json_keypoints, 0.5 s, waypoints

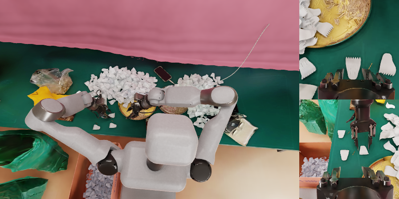R 324 190 149, -10 60 -79, 100 7 -7, 50. L 364 334 14, 6 -38 -92, -99 -16 0, 43. Camera -116 31 1236, 46 2 -89, 8 -100 2
{"right": {"points": [335.9, 117.7, 244.5, 289.0, 187.5, 151.9, 359.1, 192.4, 147.0]}, "left": {"points": [356.6, 379.4, 124.9, 333.1, 328.9, 14.1, 395.3, 338.6, 14.3]}}

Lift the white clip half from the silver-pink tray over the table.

{"right": {"points": [335.5, 117.5, 244.4, 288.9, 187.3, 151.5, 360.0, 192.4, 147.1]}, "left": {"points": [358.5, 379.7, 176.9, 333.4, 328.7, 66.1, 399.0, 339.1, 66.3]}}
